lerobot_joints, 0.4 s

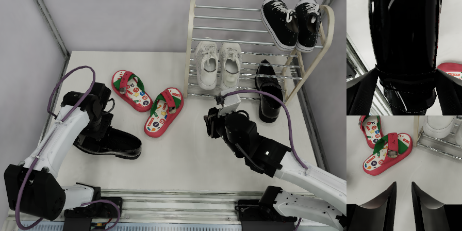R joints 53 55 45 -11 28 14, 248 -89 257, 86 39 -31, 40 -92 -6, 21. L joints -13 74 63 -76 -20 -87, 213 286 159, 13 30 -95, 96 -27 5, 84. Camera -170 26 975, 50 1 -86, 2 -100 0
{"right_j1.pos": 53.2, "right_j2.pos": 55.2, "right_j3.pos": 45.3, "right_j4.pos": -11.1, "right_j5.pos": 27.7, "right_j6.pos": 13.8, "right_grip.pos": 24, "left_j1.pos": -12.6, "left_j2.pos": 73.9, "left_j3.pos": 63.5, "left_j4.pos": -76.5, "left_j5.pos": -19.6, "left_j6.pos": -86.6, "left_grip.pos": 97}

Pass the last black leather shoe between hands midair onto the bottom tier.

{"right_j1.pos": 65.4, "right_j2.pos": 54.6, "right_j3.pos": 45.5, "right_j4.pos": -14.5, "right_j5.pos": 39.7, "right_j6.pos": 20.9, "right_grip.pos": 25, "left_j1.pos": -28.3, "left_j2.pos": 77.6, "left_j3.pos": 69.1, "left_j4.pos": -78.9, "left_j5.pos": -25.5, "left_j6.pos": -89.9, "left_grip.pos": 50}
